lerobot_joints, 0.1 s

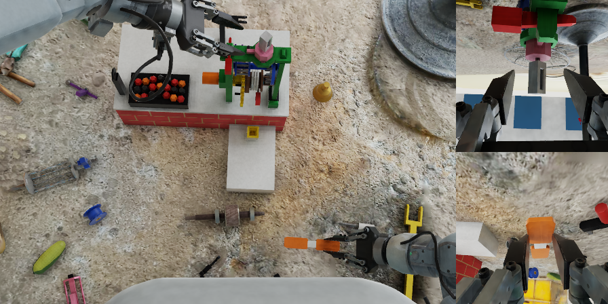R joints -93 65 38 93 154 -23 66, 195 -204 81, 14 66 -74, -99 8 -12, 23. L joints -39 -56 105 -79 98 8 -42, 521 -9 393, -1 -81 -59, 100 3 -6, 48. Camera 104 12 1201, 26 0 -97, -1 -100 0
{"right_j1.pos": -93.3, "right_j2.pos": 65.5, "right_j3.pos": 38.3, "right_j4.pos": 93.2, "right_j5.pos": 154.3, "right_j6.pos": -23.0, "right_j7.pos": 65.8, "right_grip.pos": 23, "left_j1.pos": -38.7, "left_j2.pos": -55.9, "left_j3.pos": 104.8, "left_j4.pos": -79.4, "left_j5.pos": 98.0, "left_j6.pos": 8.0, "left_j7.pos": -42.1, "left_grip.pos": 48}

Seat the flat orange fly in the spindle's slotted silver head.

{"right_j1.pos": -97.0, "right_j2.pos": 67.7, "right_j3.pos": 41.7, "right_j4.pos": 101.1, "right_j5.pos": 151.5, "right_j6.pos": -22.4, "right_j7.pos": 63.3, "right_grip.pos": 0, "left_j1.pos": -38.4, "left_j2.pos": -52.2, "left_j3.pos": 105.0, "left_j4.pos": -83.2, "left_j5.pos": 95.1, "left_j6.pos": 6.7, "left_j7.pos": -38.8, "left_grip.pos": 49}
